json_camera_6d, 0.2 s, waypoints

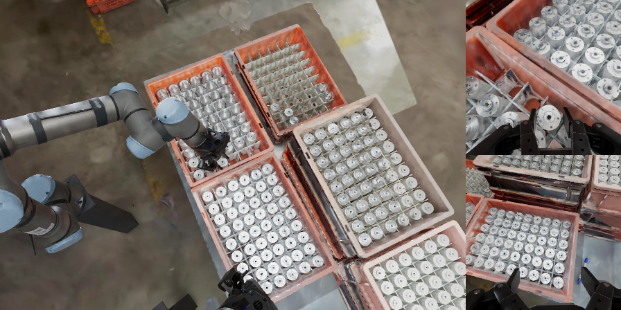R 60 319 786, 39 -7 92, 63 74 -21, 88. L -35 24 1106, 42 47 78, -44 86 -28, 42. Camera 1265, 0 -30 -95
{"right": {"position": [0.060, 0.319, 0.786], "rotation": [0.667, -0.666, -0.334, 0.634, 0.743, -0.214], "gripper": 0.088}, "left": {"position": [-0.035, 0.024, 1.106], "rotation": [0.793, 0.225, -0.566, -0.439, 0.855, -0.275], "gripper": 0.042}}

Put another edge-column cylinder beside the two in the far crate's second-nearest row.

{"right": {"position": [0.060, 0.319, 0.786], "rotation": [0.667, -0.666, -0.334, 0.634, 0.743, -0.214], "gripper": 0.088}, "left": {"position": [-0.035, 0.024, 1.107], "rotation": [0.793, 0.225, -0.566, -0.439, 0.855, -0.276], "gripper": 0.001}}
